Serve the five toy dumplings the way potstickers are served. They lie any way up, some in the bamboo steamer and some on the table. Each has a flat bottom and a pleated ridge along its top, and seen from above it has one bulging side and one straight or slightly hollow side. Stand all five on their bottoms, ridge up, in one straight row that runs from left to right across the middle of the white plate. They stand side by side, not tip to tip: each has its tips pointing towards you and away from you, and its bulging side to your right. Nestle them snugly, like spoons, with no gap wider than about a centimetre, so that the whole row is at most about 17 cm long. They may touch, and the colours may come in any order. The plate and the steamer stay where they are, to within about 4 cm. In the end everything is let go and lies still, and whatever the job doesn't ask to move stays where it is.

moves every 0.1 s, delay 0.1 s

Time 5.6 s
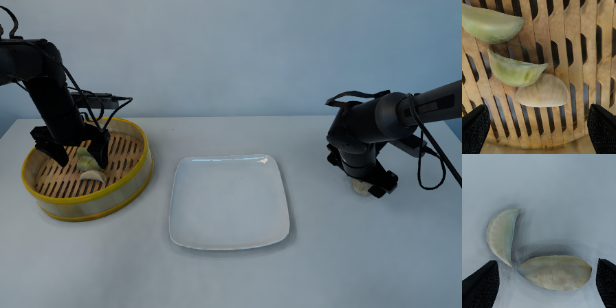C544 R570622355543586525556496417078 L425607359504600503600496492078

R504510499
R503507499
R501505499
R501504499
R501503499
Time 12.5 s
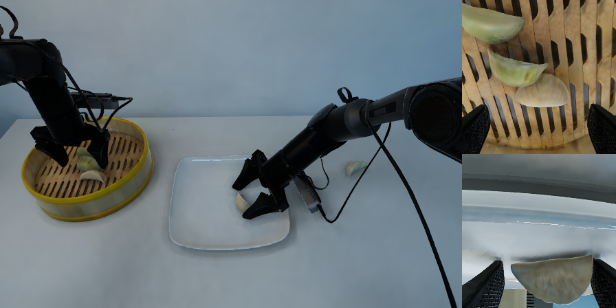C544 R502622342432570478528498404069 L425607359504600503600496492078

hold
hold
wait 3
R500493497498499500500
R501488495497499499500
R502479489497494494500
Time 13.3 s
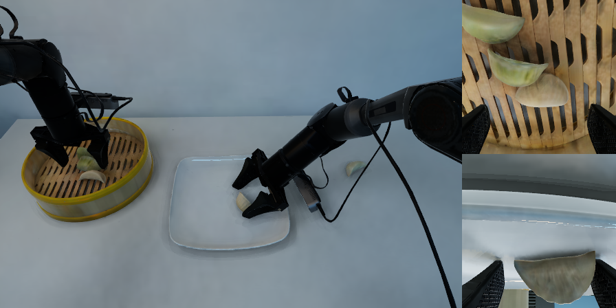C544 R502622343432570479527497404069 L425607359504600503600496492078

R502470482499489489500
R502472480501486485500
R502479480502485482500
R504487483503486481500
R507491487504487480500
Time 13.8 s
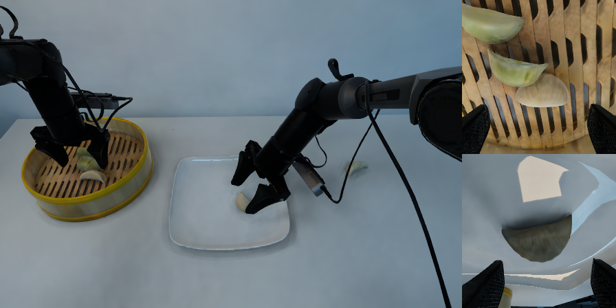C544 R503616339448581473538493408069 L425607359504600503600496492078

R509493492506489479505
R509494496507490479500
R509495500509491479500
R509496503511492479500
R508497506511494481500
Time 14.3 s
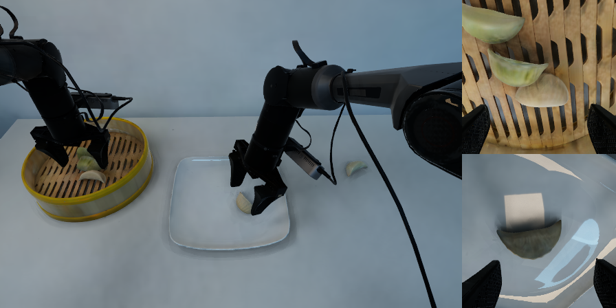C544 R505615338476594477549491413074 L425607359504600503600496492078

R507497507511495484500
R505497506509496487500
R503497505508496489500
R501496506509496490500
R501497504506497492500
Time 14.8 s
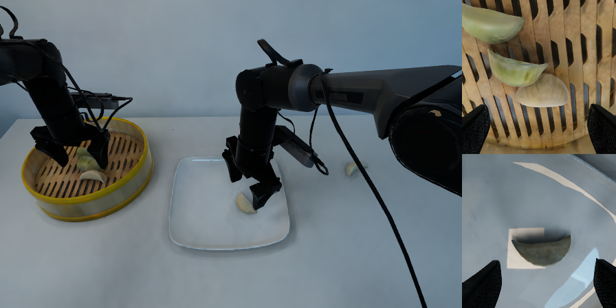C544 R506615342494599490553495415074 L425607359504600503600496492078

R500498502504497494500
R499499501503498496500
R501500500502498497500
hold
R502500500
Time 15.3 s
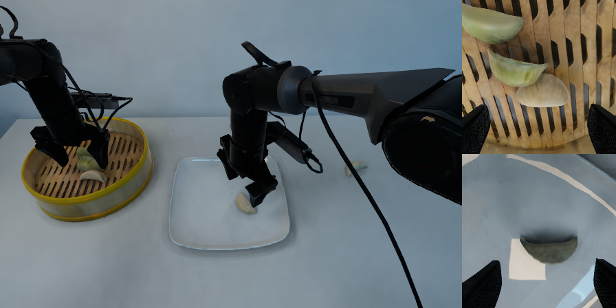C544 R505615343500600496555497417074 L425607359504600503600496492078

R503500499
R503500499
hold
hold
hold
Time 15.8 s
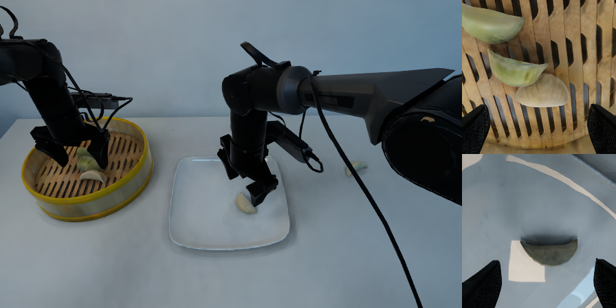C544 R506615343501600497556497417074 L425607359504600503600496492078

hold
R499508500
R497516502501499501500
R497515502
R498517502
R500517500
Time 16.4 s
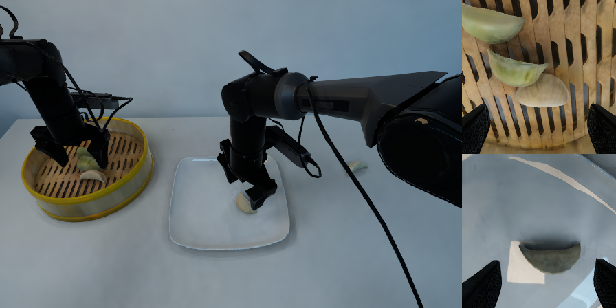C544 R505618343501600497556497417074 L425607359504600503600496492078

R500517500
R500515500500499500500
R500512500
R501511499499499499500
R501511499
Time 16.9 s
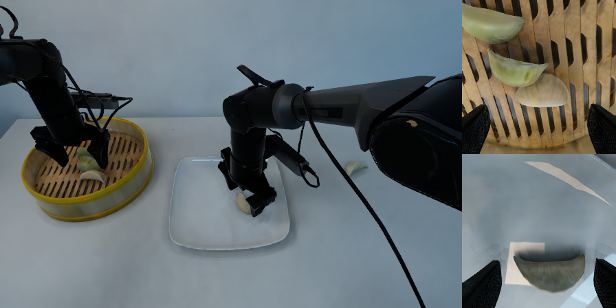C544 R505623343501600497556497417074 L425607359504600503600496492078

R501511499
R501510499
R501507499
R500505500
R500503500
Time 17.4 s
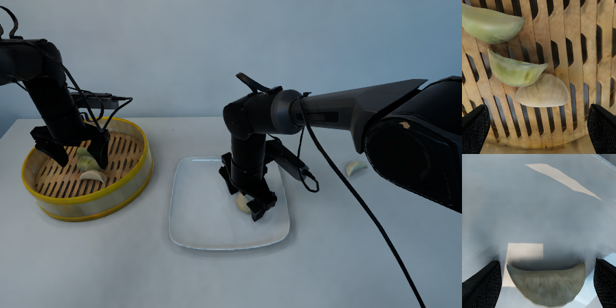C544 R506626342501600496556496417074 L425607359504600503600496492078

R500503500
R500503500
R500503500
R500503500499499500492
R501503500499499500492
R501503499499500499485
R501502499499500499485
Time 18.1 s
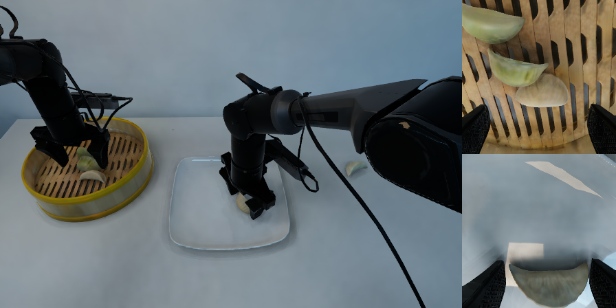C544 R506626342501600497557497418064 L425607359504600503600496492078

R501502499499500499485
R501502498499500499485
R502502498499501499485
R502502498499500499492
R501502498499500499492
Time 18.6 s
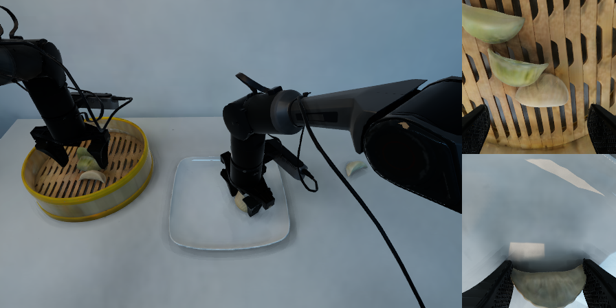C544 R505626343500600497557498418054 L425607359504600503600496492078

R501502498499500499492
R501502499
R501502499
R501502499
R501502499
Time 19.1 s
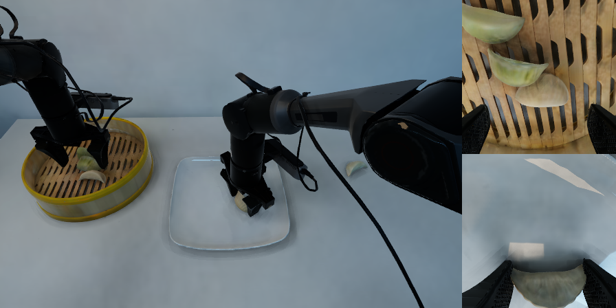C544 R505626343501600497557497418054 L425607359504600503600496492078

R501501499
R501501499
R501501499
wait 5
R502494498499499500506
R503487496498497499500
R503485498499489499500
R501482501500482500500
R499482505502477501500
R497482508503475502500
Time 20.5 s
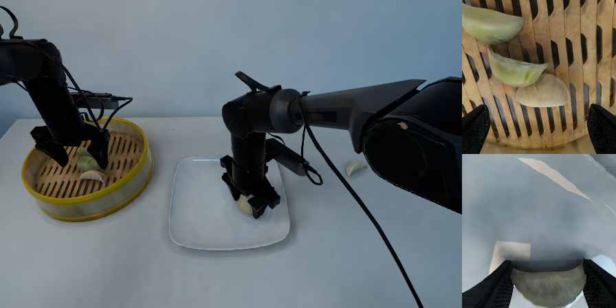C544 R508625340505600493566491426054 L425607359504600503600496492078

R495481510504474503500
R494481512505474504500
R494481512505474504500
R494482512505474504500
R494482512505474504500
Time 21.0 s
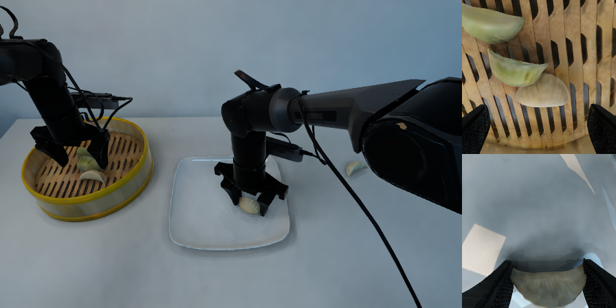C544 R509625339508599492588489454054 L425607359504600503600496492078

R494482512504475504500
R494481512504475504500
R495481512505475504500
R495482513505475504500
R495482513505474504500
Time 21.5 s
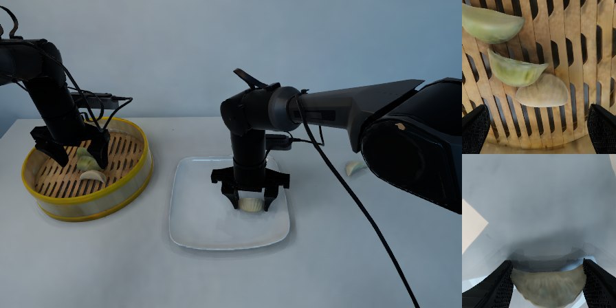C544 R509624339510599493599489488054 L425607359504600503600496492078

R495482513505474504500
R495482513504474504500
R495482513504475504500
R495482513504475504500
R495483513505475504500
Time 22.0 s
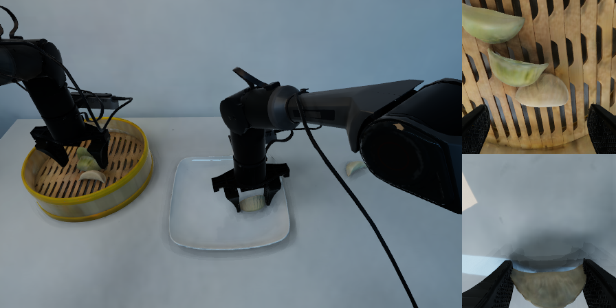C544 R510624339512599495597490523054 L425607359504600503600496492078

R495483513505475504500
R495483513504475504500
R495483513504475504500
R495482513504474504500
R495482513504474504500
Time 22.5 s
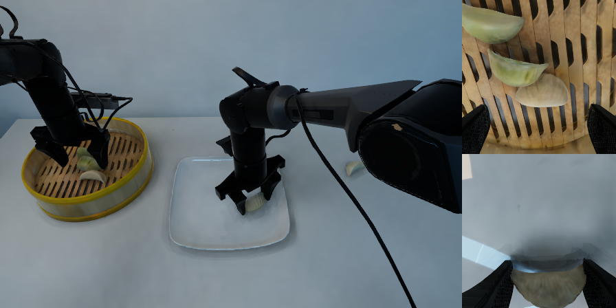C544 R512624339513599496583491556054 L425607359504600503600496492078

R495483513504475505500
R495483513504475505500
R495483513504475504500
R495483513504475504500
R495483513504475504500
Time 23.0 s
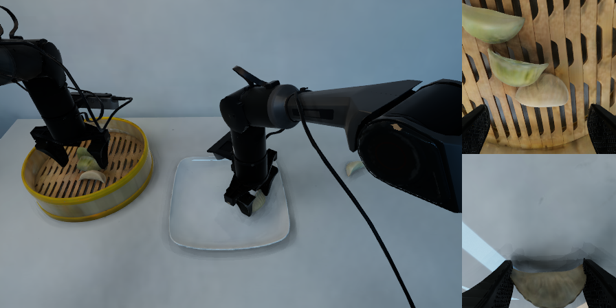C544 R513624340513599498558494581054 L425607359504600503600496492078

R495483513504475504500
R494484513504475504500
R495484513504475505500
R494484513504476505500
R494485514504477505500
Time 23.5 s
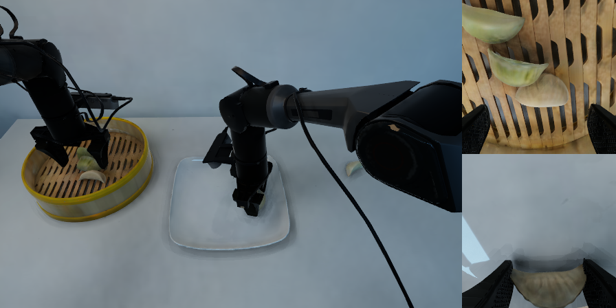C544 R514624340513599499527498596054 L425607359504600503600496492078

R493486515505481505500
R492487517506484505500
R492490516507490505500
R492491515507495506500
R492492513506498506500
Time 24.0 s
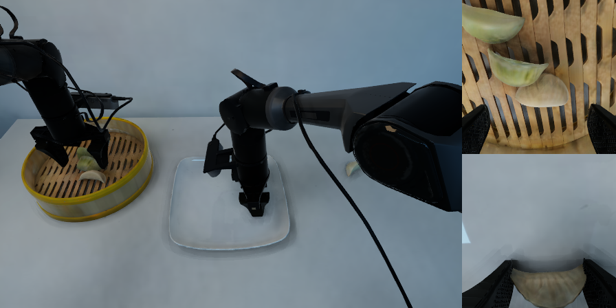C544 R515625341513599499505500600054 L425607359504600503600496492078

R492494512506499505500
R492495512505500505500
R493497512505500505500
R493497512505500505500
R493498511505500505500
R493498511505500505500
R493498511505500505500
R493498512505500505500
R493498511505500505500
R493498511505500505517
R493498510505500505517
R495498507503500503510
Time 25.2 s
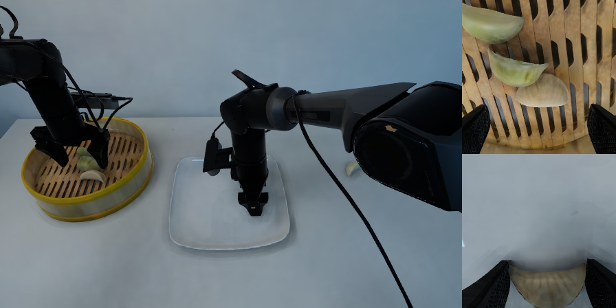C544 R514626343511599502504497600065 L425607359504600503600496492078

R498497504
R498497503
R498497503
R498498503
R498498503
R498498502
R498498502
R498498502
R498498502
R498498502
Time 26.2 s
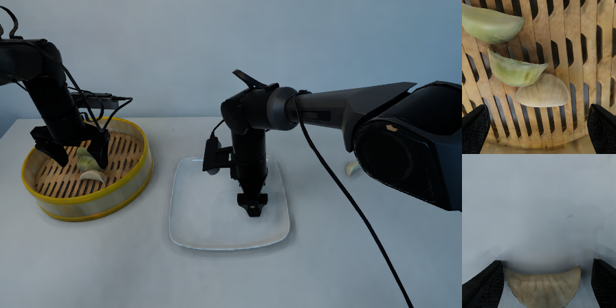C544 R514626344510599503503497600070 L425607359504600503600496492078

R499498501
hold
hold
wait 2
R500491496499500500500 L503508499497500500500
R501484493498500499500 L505515497495501500500
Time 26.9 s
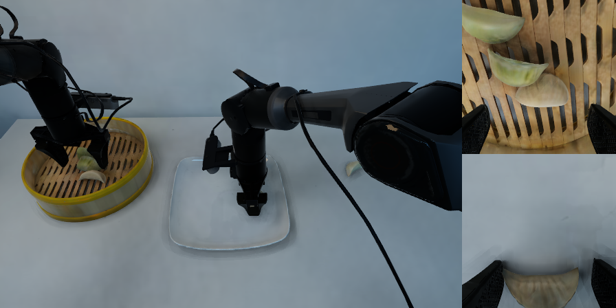C544 R513626344509599504503496600070 L425608359504600503600496492078

R509475502499505500500 L505520497495501500500
R517466511501510502500 L504522498496501500500
R518465514502511503500 L504517500
R525473516502514502500 L503515499
R531483516500516502500 L503515498499500500500
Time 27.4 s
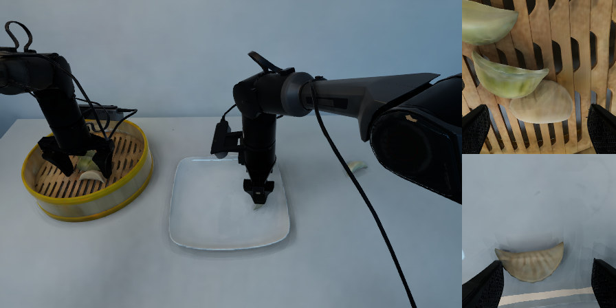C544 R517620349507600506512493599070 L425615358504600497600495492078

R532488515499517501500 L502515496
R536490515499518501500 L502511497
R538490514500518501500 L503507498
R536490513500517501500 L503504500
R537490511500518501500 L503503499
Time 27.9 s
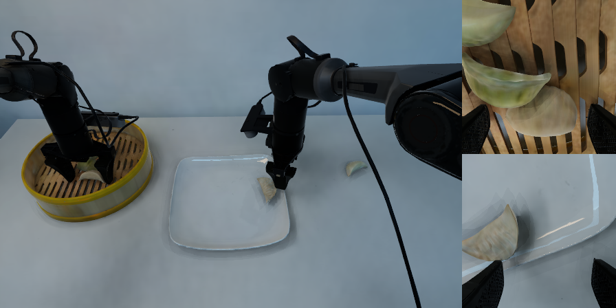C544 R531619356507600504535494593070 L425618357504600496600495492078

R537490510500518502500 L503503499
R535490509500517502500 L503503499
R536490509500517502505 L502502500
R538491508500518502505
R535491507500517502500
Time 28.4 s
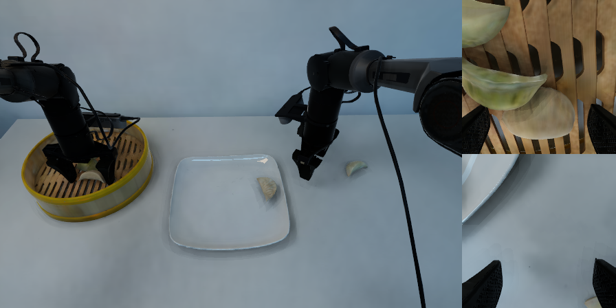C544 R547619361507600502557494582073 L426619357504600496600495491078

R537490505501517502500 L500500500499500500492
R536490504501517502500 L500500500499500500492
R534491503501516502500 L500500500500500500485
R523491501500511501500 L499500500500500500485
R518491500500509501500 L499500500500500500485
